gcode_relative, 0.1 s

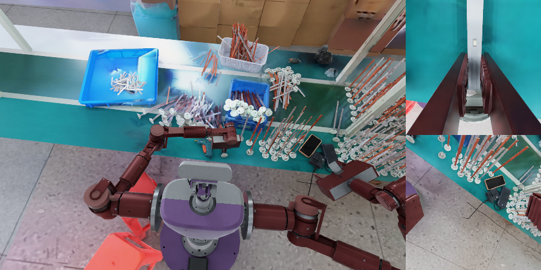R 183 -473 485, 57 1 -82, 48 -81 33, 92. L 446 -102 24, 0 0 -100, 16 -99 0, 9. Camera -160 -2 1329, 47 3 -88, 8 -100 2

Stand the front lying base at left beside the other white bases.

T2 G91 G1 X-6.2 Y-0.7 Z0.0 A0.0 B0.0 C0.0 S0.0
